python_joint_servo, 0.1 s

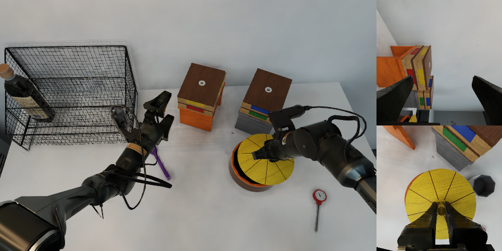R joints 14 81 -55 -1 49 1, 306 -219 148, 31 8 -95, 23 -97 -1, 14. L joints -31 101 -42 -1 -56 -93, 416 50 214, 86 -51 0, 0 0 100, 99. Camera 25 15 792, 50 -3 -87, -5 -100 0
right.servo_j([0.239, 1.407, -0.968, -0.017, 0.847, 0.015])
right.gripper.move(0.014)
left.servo_j([-0.534, 1.765, -0.735, -0.014, -0.986, -1.619])
left.gripper.move(0.099)

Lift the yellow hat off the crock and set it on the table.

right.servo_j([-0.025, 1.397, -1.024, 0.080, 0.958, -0.047])
right.gripper.move(0.000)
left.gripper.move(0.100)
